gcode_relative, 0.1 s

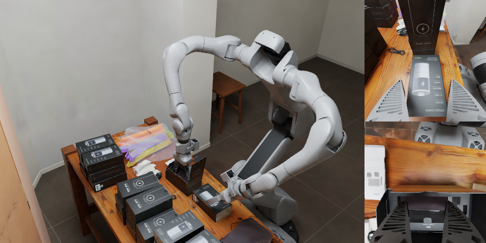R 382 -139 42, 0 0 -100, -11 99 0, 93. L 363 110 96, 2 -66 -75, -100 -4 0, 113. Base. Head 0 49. Camera 1180 1017 1353, -47 -68 -56, -83 56 0

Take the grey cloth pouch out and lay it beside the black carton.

T1 G91 G1 X0.9 Y0.6 Z0.3 A-0.1 B-0.1 C0.2 S109.8
T2 G91 G1 X0.0 Y0.0 Z0.0 A0.0 B0.0 C0.0 S114.5
